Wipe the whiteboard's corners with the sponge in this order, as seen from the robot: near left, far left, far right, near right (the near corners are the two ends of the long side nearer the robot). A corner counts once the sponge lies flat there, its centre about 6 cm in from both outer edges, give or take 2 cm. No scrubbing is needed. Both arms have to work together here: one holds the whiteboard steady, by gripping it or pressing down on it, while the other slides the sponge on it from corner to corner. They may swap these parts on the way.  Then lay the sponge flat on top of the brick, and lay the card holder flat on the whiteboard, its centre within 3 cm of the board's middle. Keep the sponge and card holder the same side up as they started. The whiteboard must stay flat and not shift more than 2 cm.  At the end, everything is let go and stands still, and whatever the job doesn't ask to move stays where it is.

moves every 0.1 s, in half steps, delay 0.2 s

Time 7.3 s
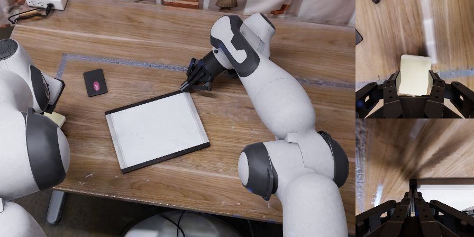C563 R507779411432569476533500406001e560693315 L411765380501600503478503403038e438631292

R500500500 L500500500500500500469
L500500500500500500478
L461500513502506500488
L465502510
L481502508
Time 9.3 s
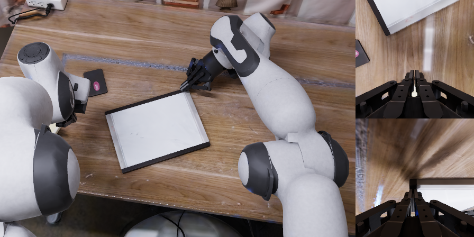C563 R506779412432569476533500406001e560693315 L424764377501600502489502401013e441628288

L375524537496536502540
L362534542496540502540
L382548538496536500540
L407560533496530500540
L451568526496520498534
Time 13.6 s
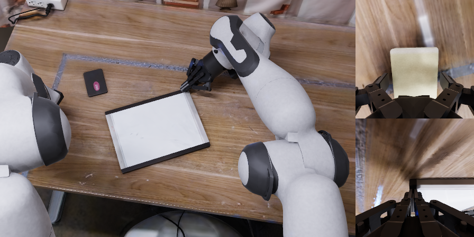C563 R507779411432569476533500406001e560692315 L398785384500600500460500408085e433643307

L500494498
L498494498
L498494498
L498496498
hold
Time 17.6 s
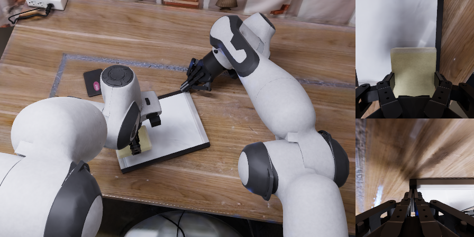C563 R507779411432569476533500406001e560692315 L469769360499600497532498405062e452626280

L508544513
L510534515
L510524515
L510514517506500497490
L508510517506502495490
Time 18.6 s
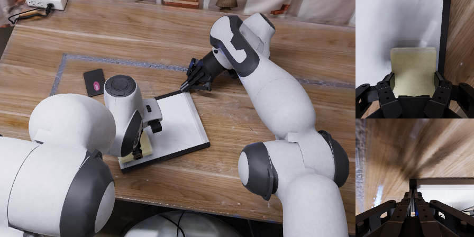C563 R507779411432569476533500406001e560692315 L470777360500600499534499406062e454628286

L499504508
L499502506
L501498506
L502498504
hold
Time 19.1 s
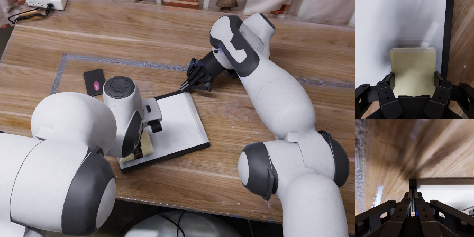C563 R507779411432569476533500406001e560692315 L470777362500600500533500406062e455629287

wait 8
R500504500 L501498492498502502490
R500508500 L502498486
R500514498 L502504486
R500518498 L502508486
R500522498 L500512486
R500526496 L500514486
R500526496 L501514488
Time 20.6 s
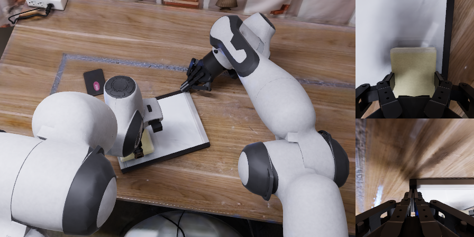C563 R507779411432569476533500406001e560692315 L470778361500600499533499406062e455629288

R500526496 L501516492
R500526496 L501516494
R500526496 L502516498
R500526496 L502512500
R500526496 L502508500
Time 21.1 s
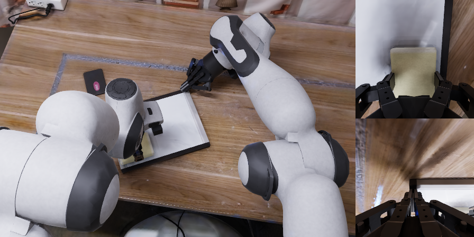C563 R507779411432569476533500406001e560692315 L470781360499600498532498405062e456630289

R500526496 L502504500
R500526496
R500526496
R500526496 L502500498
R500526496 L497500508
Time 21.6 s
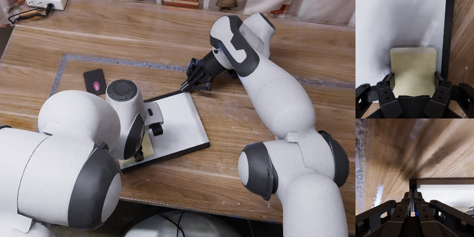C563 R507779411432569476533500406001e560692315 L470781360499600499532499405062e456631289

R500526496 L492498521
R500526496 L485498542
R500526496 L477500563
R500526496 L469500580
R500526496 L464504587
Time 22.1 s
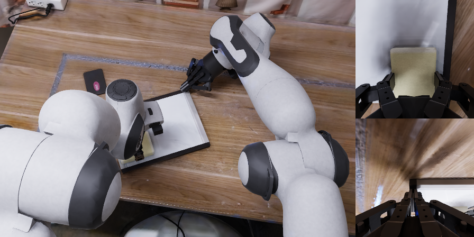C563 R507779411432569476533500406001e560692315 L469781364500600501532501405062e456632291

R500526496 L464506587
R500526496 L464506587494500501490
R500526496 L469506576494500501490
R500526496 L473506564494502501490
R500526496 L481506542494502501490
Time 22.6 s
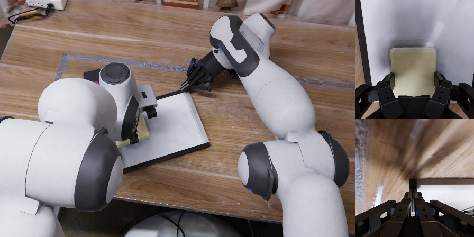C563 R507779411432569476533500406001e560692315 L465781377500600502533502406062e455635296

R500526496 L487504526492502501490
R500526496 L491502513492500501490
R500526496 L493500509494500501490
R500526496 L491500509
R500526496 L491500509
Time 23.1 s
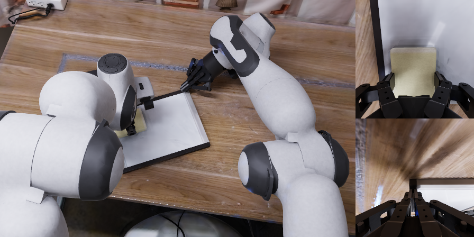C563 R507779411432569476533500406001e560692315 L463781381500600502532502405062e455637299

R500526496 L503500512
R500526496 L518500514
R500526496 L540500517
R500526496 L561500519
R500526496 L577500519
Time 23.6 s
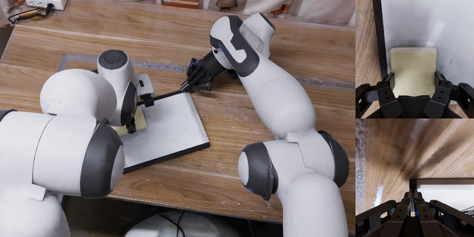C563 R507779411432569476533500406001e560692315 L465781384500600500531500405062e456638301

R500526496 L589502520
R500526496 L591504520
R500526496 L589504520
R500526496 L587504518
R500526496 L585504520
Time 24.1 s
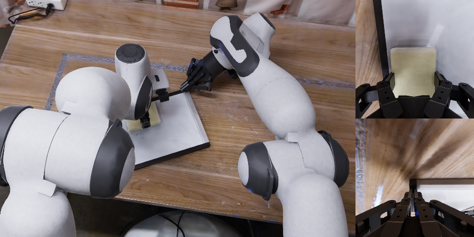C563 R507779411432569476533500406001e560692315 L479781388501600500530500405062e461641303

R500526496 L583504521
R500526496 L583504521
R500526496 L581502521
R500526496 L581502521
R500526496 L571502518
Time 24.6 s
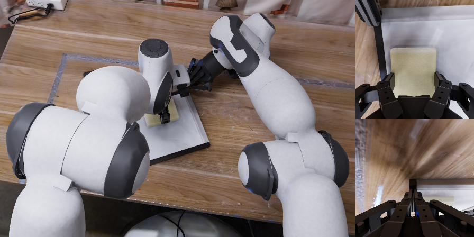C563 R507779411432569476533500406001e560692315 L491781392501600500530499405062e465645304

R500526496 L560502515
R500526496 L539502510
R500526496 L523502505
R500526496 L512498503
R500526496 L510494499
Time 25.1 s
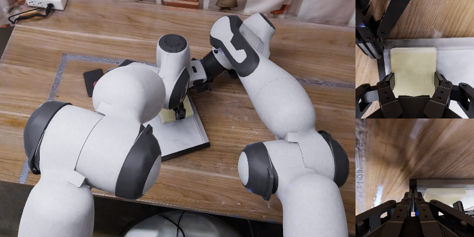C563 R507779411432569476533500406001e560692315 L500781394501600499530499405062e469648306

R500526496 L508490499
R500526496 L508486499
R500526496 L513486486
R500526496 L515488474
R500526496 L521488451
R500526496 L524488431
R500526496 L526486412
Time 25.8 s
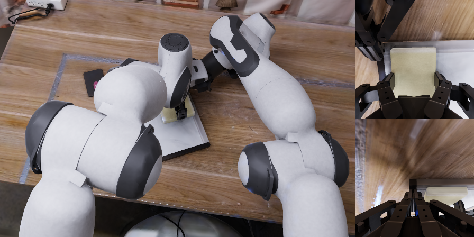C563 R507779411432569476533500406001e560692315 L502781393501600499531498405062e470647305

R500526496 L525488399
R500526496 L522488391
R500526496 L517488389
R500526496 L511488400
R500526496 L506488411
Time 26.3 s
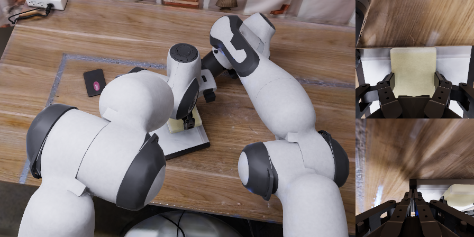C563 R507779411432569476533500406001e560692315 L508781382501600498531498405062e471644301

R500526496 L498492432
R500526496 L494496450
R500526496 L492500465
R500526496 L490502469
R500526496 L491502471
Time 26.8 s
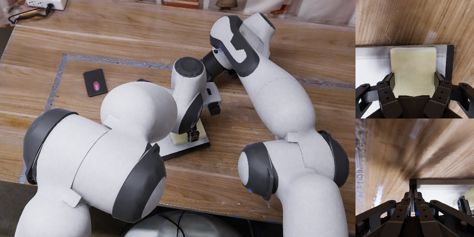C563 R507779411432569476533500406001e560692315 L509781376501600498531498405062e471641298

R500526496 L491502471
R500526496 L491502471
R500526496 L491502471
R500526496 L491502471
R500526496 L491502471
R500526496 L491502473
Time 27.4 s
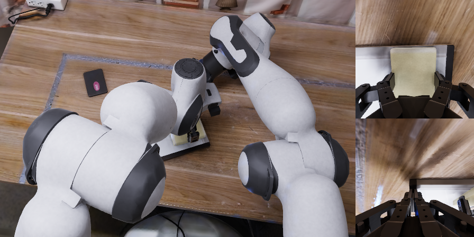C563 R507779411432569476533500406001e560692315 L509781375501600500531500405062e471641297

R500526496 L494502479
R500526496 L494502487
R500526496 L498502496
R500526496
R500526496
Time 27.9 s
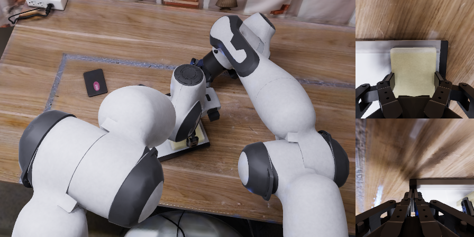C563 R507779411432569476533500406001e560692315 L508781372500600500532500405062e471640296

R500526496
R500526496 L500500502500500500523
R500526496 L500500502500500500523
R500526496 L500500502500500500523
R500526496 L503498506500500500516
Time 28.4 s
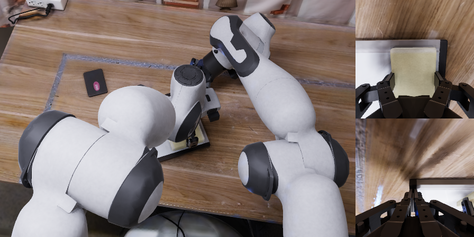C563 R507779411432569476533500406001e560692315 L508782371500600499532500405069e471640296

R500526496 L508488513502500498507
R500526496 L508480515
R500526496 L499462512
R500526496 L489446509
R500516496 L465418508502486498500
R500506496 L438396505500472500500
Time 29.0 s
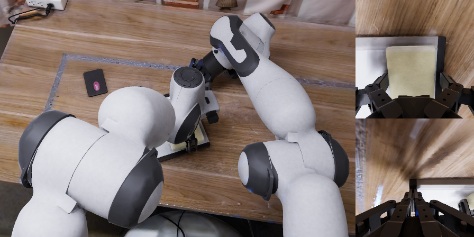C563 R507779411432569476533500406001e560692315 L507782371499600499532499405085e470638294

R500500496 L398390520498446500500
R500492496 L371392535498428500500
R502476496 L358414557500414500500
R502460496 L353438573500408498500
R502436496 L361462585498406498500
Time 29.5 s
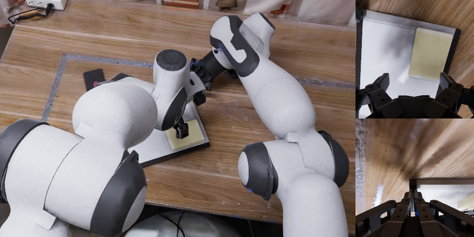C563 R507779411432569476533500406001e560692314 L492767377499600500560501420085e463633290

R502412496 L370478594498406496500
R501420476503500490499 L379486607498406496500
R505438453505500477499 L383494616498406496500
R506460417511502456540 L383502622498406498500
R507474384517504440540 L382506626498406498500
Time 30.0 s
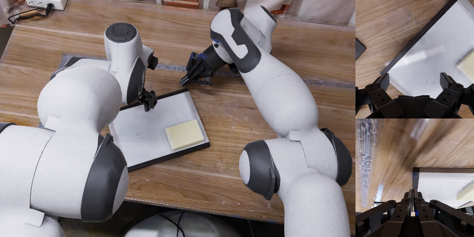C563 R506770411435573478535502406002e557681311 L462762393499600501596501473085e457635295

R509478350521504423540 L384516626498410498500
R515480315522506413540 L384526628498412496500
R527502283518508411540 L399548616498438496500
R545532259514510412540 L412570607498464496500
R558562266506512433540 L443582581498484496500
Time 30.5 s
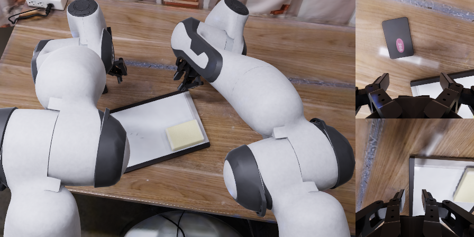C563 R501761401475597497537507407042e545657298 L439766411498600500597502524085e456645308

R562572291501510456538 L471586562498492496500
R558564358501510478530 L495576545
R550542424503510492521 L508564535
R536524466504510498513 L510546533503502494500
R526516485504508502500 L508536531505502493500
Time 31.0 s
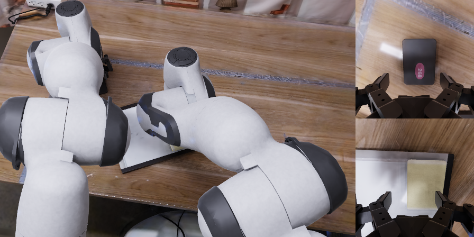C563 R505775374500600497536498407081e536644284 L432780416497600497596504529085e454656317

R517512492504508502500 L504522532505500493500
R511512493504506502500 L503516530505500493500
R509508495504506502500 L501506530505500493500
R507506495504506502500 L503500530507502493500
R506502495504506502500 L503498528507502493500
